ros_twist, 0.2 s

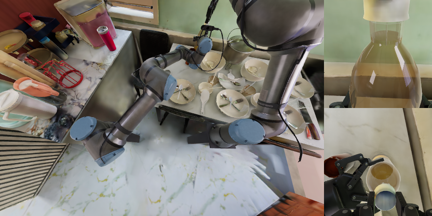R 779 -307 280, 0 0 -100, 87 -49 0, 31. L 788 -310 156, 92 -20 -35, -21 -98 0, 76. Camera -70 3 648, 38 2 -92, 2 -100 -1

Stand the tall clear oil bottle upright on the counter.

right_twist: {linear: {x: 0.002, y: 0.001, z: -0.015}, angular: {x: -0.02, y: 0.00, z: 0.00}}
right_gripper: {position: 0.018}
left_twist: {linear: {x: 0.003, y: 0.003, z: -0.001}, angular: {x: 0.00, y: 0.00, z: 0.00}}
left_gripper: {position: 0.065}
